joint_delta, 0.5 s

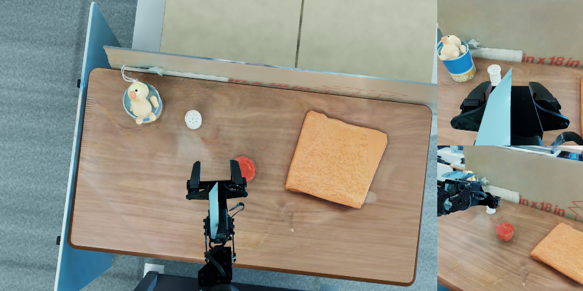R joints 9 -10 56 -1 -18 1, 313 47 111, 87 15 -48, 16 -99 -1, 49. Camera 271 52 1240, 7 -1 -100, 12 -99 1

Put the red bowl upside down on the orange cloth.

R440607629504159496501
